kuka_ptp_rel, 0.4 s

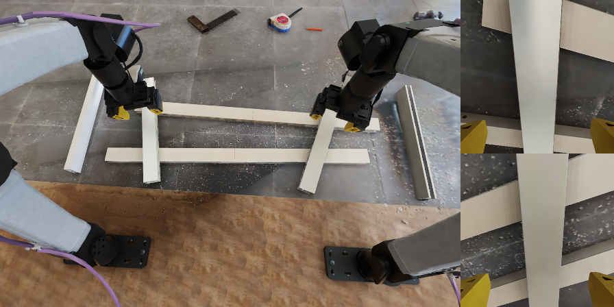R joints 12 106 80 -62 0 33, 338 -241 91, 3 0 -100, -36 -93 -1, 70. L joints -6 108 82 -63 0 -19, 349 271 90, 1 0 -100, 22 -97 0, 73. Camera 51 1 566, 37 4 -93, 5 -100 -3

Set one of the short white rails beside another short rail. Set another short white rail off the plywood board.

R: PTP_REL {A1 0.03, A2 -0.02, A3 -0.14, A4 0.21, A5 -0.03, A6 -0.13}
R: GRIP(68.9)
L: PTP_REL {A1 -0.04, A2 -0.08, A3 0.03, A4 -0.13, A5 -0.01, A6 -0.04}
L: GRIP(71.7)
